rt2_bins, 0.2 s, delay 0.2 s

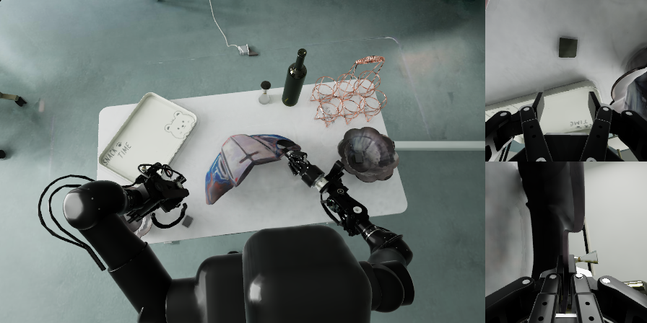R 448 -132 93, 79 59 -17, 27 -9 96, 7. L 332 306 126, 30 23 -93, -59 81 0, 60. Camera 74 49 1166, 31 -1 -95, -8 -100 -1

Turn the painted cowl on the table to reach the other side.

0 126 127 123 121 126 128 202 128 128 128 128 128 128 78
